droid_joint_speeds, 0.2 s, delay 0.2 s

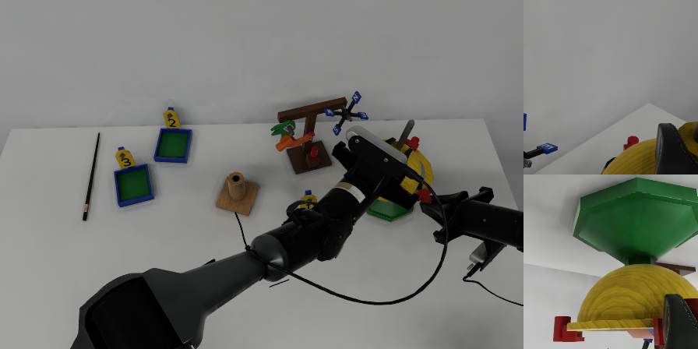R joints -19 90 -36 83 39 55, 342 -271 105, 61 46 -65, -61 80 0, 16. L joints -53 113 -81 -28 -22 27, 369 -167 259, 69 -71 -14, -71 -70 -1, 25. Camera 18 67 782, 52 -2 -86, -4 -100 0

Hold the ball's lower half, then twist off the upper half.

[0.03, -0.01, 0.01, 0.03, -0.02, -0.01, 0.70, 0.00, 0.00, 0.00, 0.00, 0.00, 0.00, 1.00]
